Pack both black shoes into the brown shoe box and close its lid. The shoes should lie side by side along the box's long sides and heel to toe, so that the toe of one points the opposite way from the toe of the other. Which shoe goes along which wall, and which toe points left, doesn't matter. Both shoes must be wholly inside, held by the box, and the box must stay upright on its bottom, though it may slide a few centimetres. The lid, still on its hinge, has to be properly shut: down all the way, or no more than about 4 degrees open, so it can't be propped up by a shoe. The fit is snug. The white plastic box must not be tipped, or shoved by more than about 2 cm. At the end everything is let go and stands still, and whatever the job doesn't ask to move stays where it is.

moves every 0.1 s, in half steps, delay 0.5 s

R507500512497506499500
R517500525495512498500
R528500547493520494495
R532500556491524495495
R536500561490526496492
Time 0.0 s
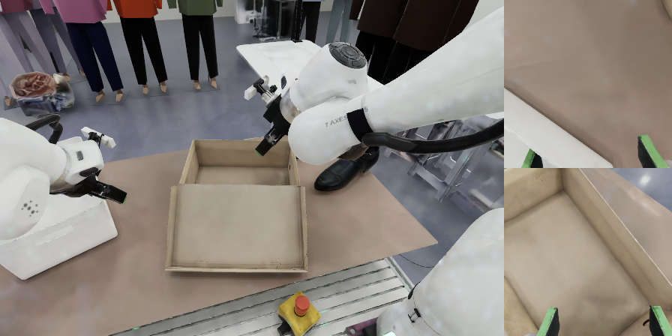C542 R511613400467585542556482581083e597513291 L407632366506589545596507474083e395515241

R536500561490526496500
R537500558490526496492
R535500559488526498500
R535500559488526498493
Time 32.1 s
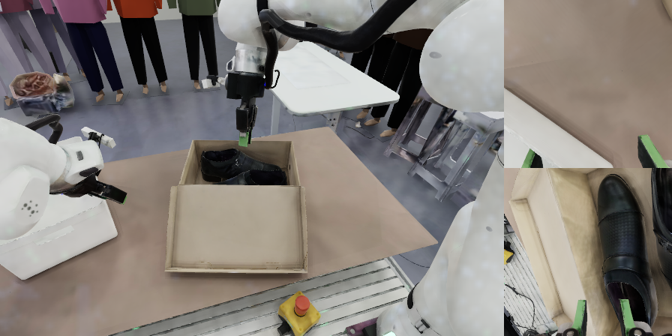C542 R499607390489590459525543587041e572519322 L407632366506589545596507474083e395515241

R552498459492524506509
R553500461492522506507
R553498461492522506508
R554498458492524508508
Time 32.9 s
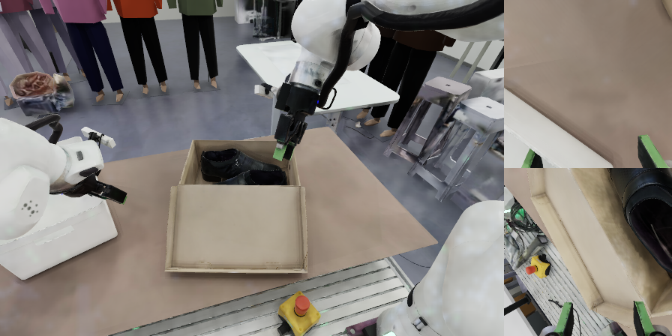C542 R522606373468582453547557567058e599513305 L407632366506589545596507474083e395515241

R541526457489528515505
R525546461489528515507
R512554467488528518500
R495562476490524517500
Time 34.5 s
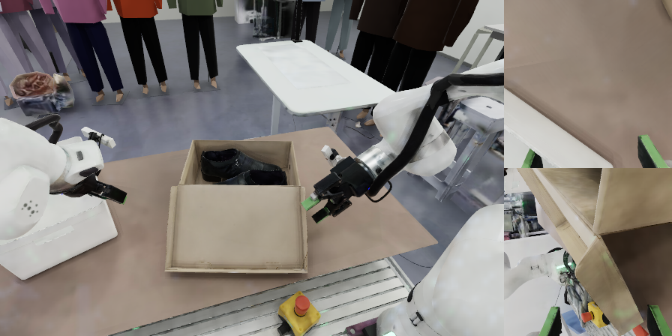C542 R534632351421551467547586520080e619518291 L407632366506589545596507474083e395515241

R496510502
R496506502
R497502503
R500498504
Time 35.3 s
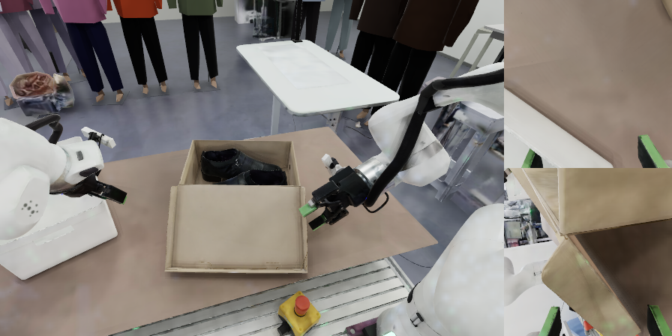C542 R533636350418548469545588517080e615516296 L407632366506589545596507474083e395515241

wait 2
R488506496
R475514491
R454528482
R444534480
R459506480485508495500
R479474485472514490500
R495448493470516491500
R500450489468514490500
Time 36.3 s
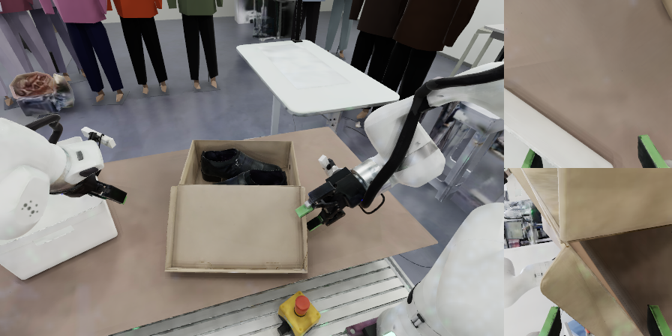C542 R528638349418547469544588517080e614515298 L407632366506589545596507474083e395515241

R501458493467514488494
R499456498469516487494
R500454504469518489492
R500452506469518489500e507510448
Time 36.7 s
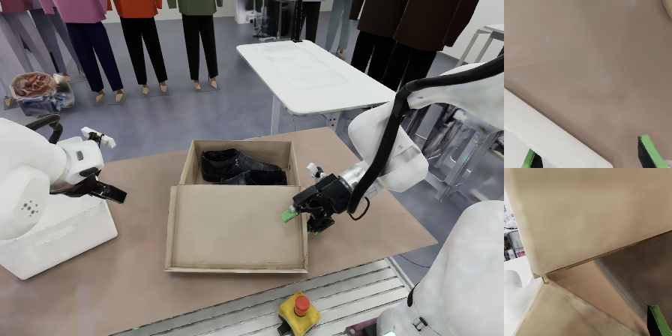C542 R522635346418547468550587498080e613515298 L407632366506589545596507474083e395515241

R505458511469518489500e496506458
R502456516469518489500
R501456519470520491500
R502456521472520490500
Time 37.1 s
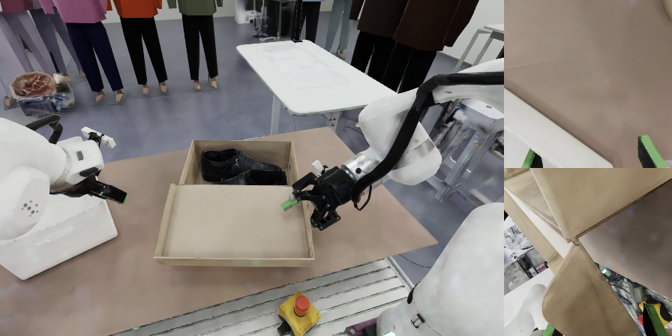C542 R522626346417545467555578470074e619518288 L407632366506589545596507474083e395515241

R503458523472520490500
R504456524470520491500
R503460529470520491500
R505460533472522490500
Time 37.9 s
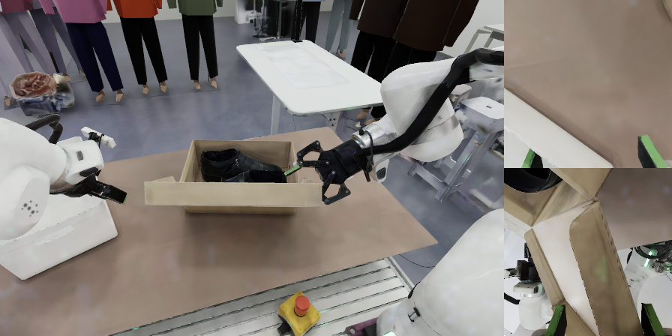C542 R523609355414543473547545424071e619520277 L407632366506589545596507474083e395515241

R504470552472522494500
R506474556472522494500e469486519
R505480559472524494500e466484527
R506486562470522495500
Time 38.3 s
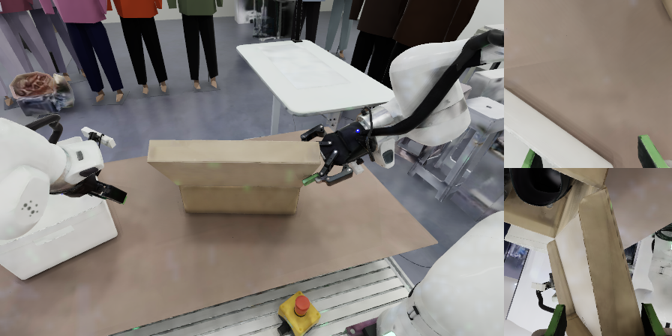C542 R524601364412543478534524409071e617520276 L407632366506589545596507474083e395515241

R504494563470522495500
R503500566470522495500
R501510565471522497500
R500518563471522497500
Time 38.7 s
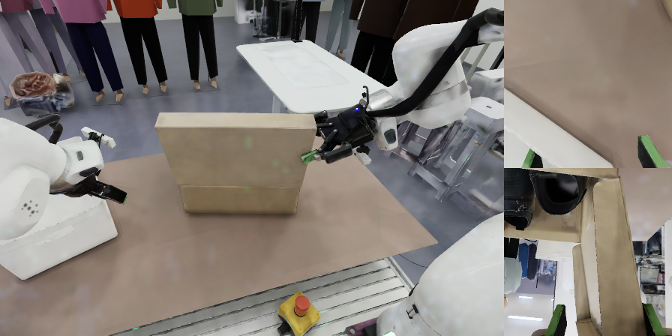C542 R526595376411543485518502402071e612517281 L407632366506589545596507474083e395515241

R497528562469522498500
R493530561469520498500
R491536558471520499500
R491542556471520499500
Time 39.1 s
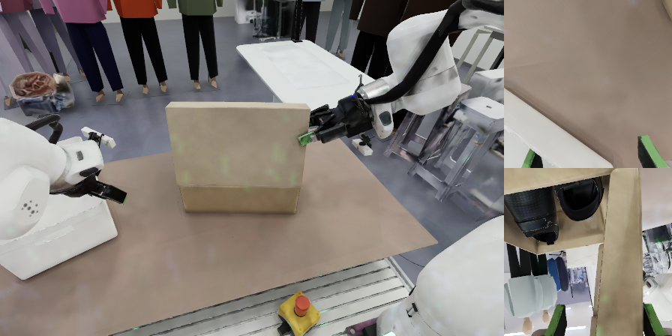C542 R526595389410543490501478402071e605514290 L407632366506589545596507474083e395515241

R492546549472520501500
R492546544472520501500
R495526526485512500500
R501524519489508500500
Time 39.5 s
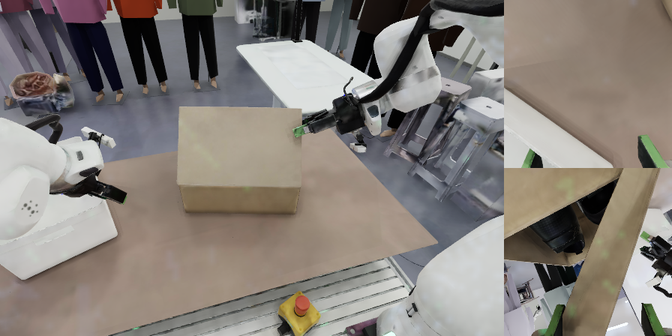C542 R526603402410543494485456411071e599513303 L407632366506589545596507474083e395515241

R508524518487510501500
R508532518489508500500
R511516511
R519498503
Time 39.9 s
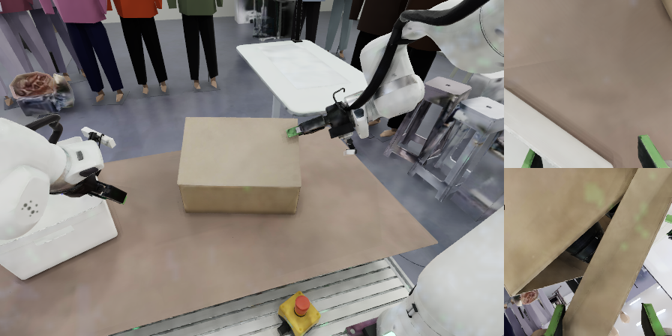C542 R525612411409542498474441424071e593514314 L407632366506589545596507474083e395515241

R525496498
R519500494
R511500495
R511500495
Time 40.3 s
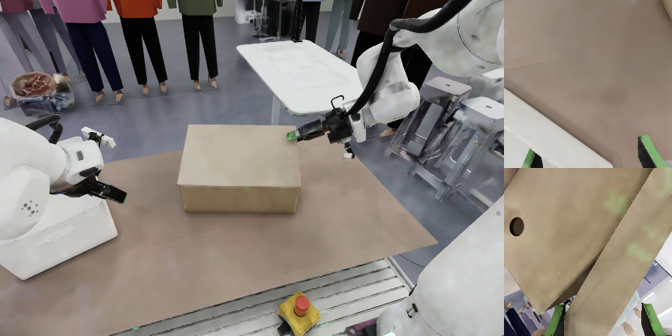C542 R526617414409542500470436429071e591515319 L407632366506589545596507474083e395515241

R514498497
R516498496
R509498496
R503498497
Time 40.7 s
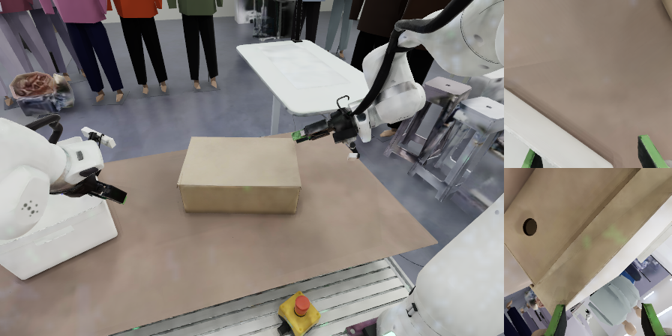C542 R531617414409542500470436429071e591515319 L407632366506589545596507474083e395515241

hold
hold
hold
hold
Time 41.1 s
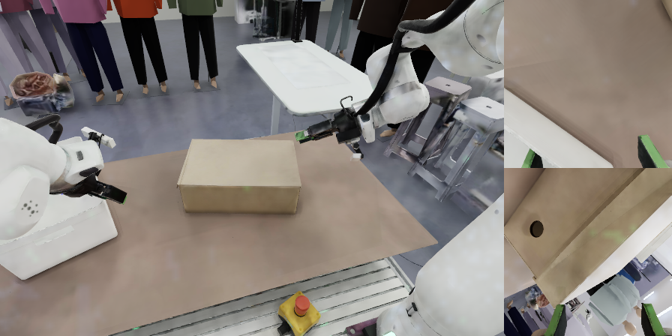C542 R533617414409542500470436429071e592515319 L407632366506589545596507474083e395515241

hold
hold
R517488499500500500505
R532476500500500500505
R552446500501500502511
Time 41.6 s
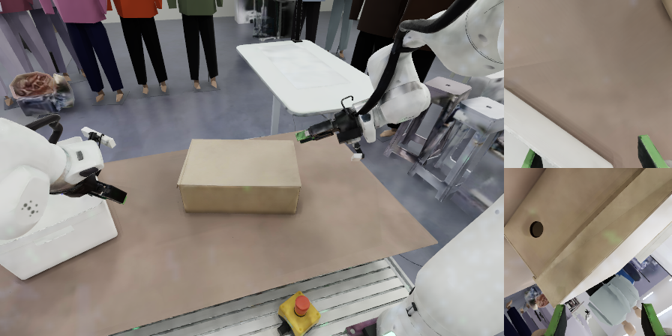C542 R533617414409542500470436429071e592515318 L407632366506589545596507474083e395515241

R556428499498500501507
R534452499498500501506
R510486498
R494514500
R498506505
R500498504
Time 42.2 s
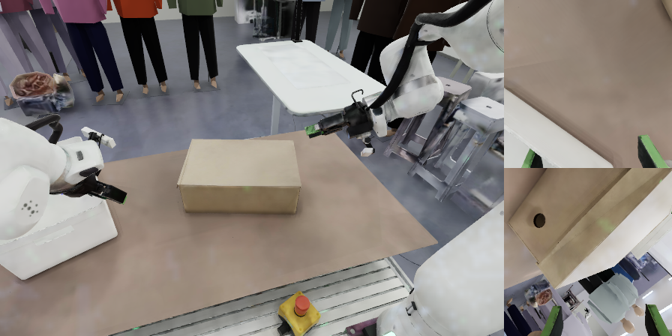C542 R542608414409542501470436429083e595514315 L407632366506589545596507474083e395515241

hold
hold
hold
hold
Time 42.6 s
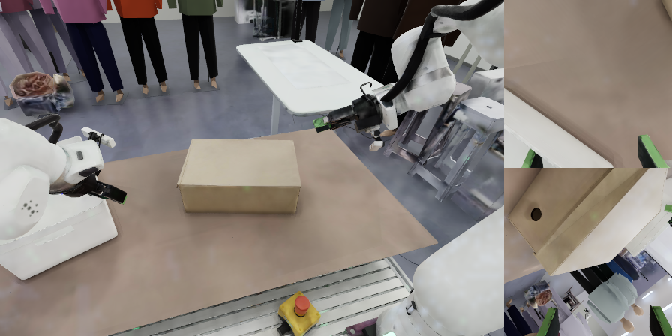C542 R543606413409542500471436429083e597514312 L407632366506589545596507474083e395515241

hold
hold
hold
hold
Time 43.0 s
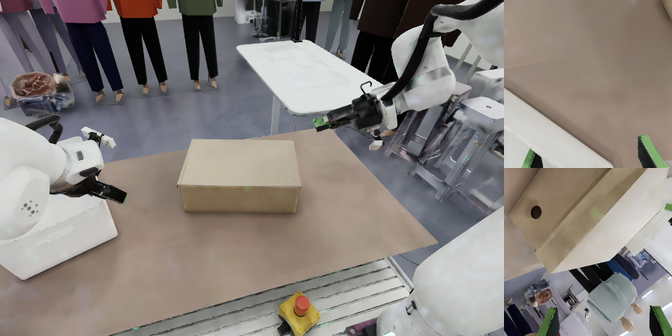C542 R543606414409542500471436429083e597514312 L407632366506589545596507474083e395515241

hold
hold
hold
hold
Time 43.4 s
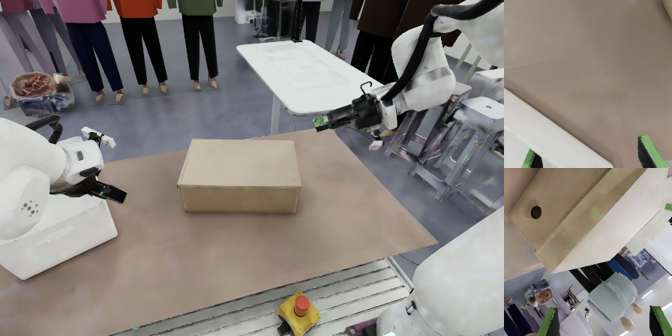C542 R543606414409542500470436429083e597514312 L407632366506589545596507474083e395515241

hold
hold
hold
hold
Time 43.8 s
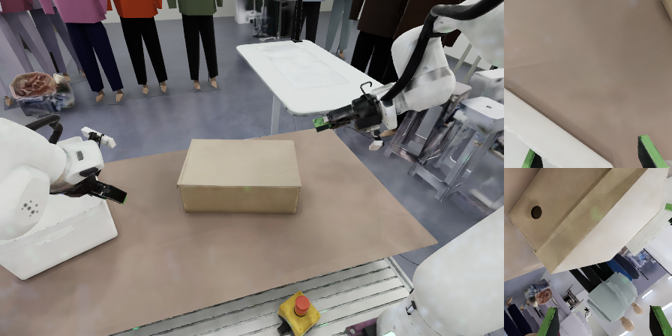C542 R543606414409542500470436429083e597514312 L407632366506589545596507474083e395515241

done
